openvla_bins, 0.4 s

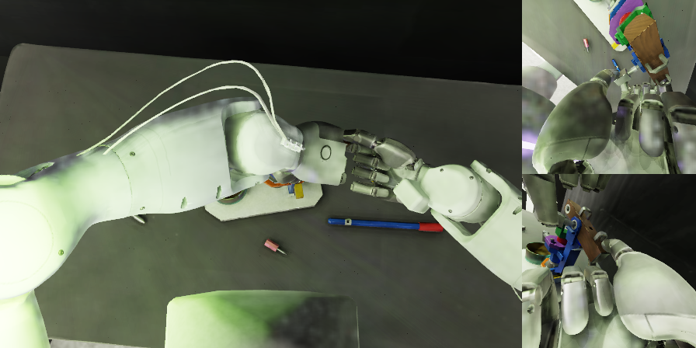R 133 -57 909, -91 -39 -11, 24 -32 -92, 25, tips -50 -74 198, -48 -108 198, -29 -73 101, -9 -77 96, 10 -85 87. L 84 2 876, -1 9 100, 99 -17 2, 14, tips -41 85 192, -42 107 192, -23 80 98, -2 81 92, 15 86 84. Camera 1053, 0 -28 -96

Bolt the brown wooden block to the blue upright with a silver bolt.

128 128 128 128 128 128 0 128 128 128 128 128 128 128 128 128 128 128 128 128 128 128 128 124 129 128 128 128 0 128 128 128 128 128 128 128 128 128 128 128 128 128 128 128
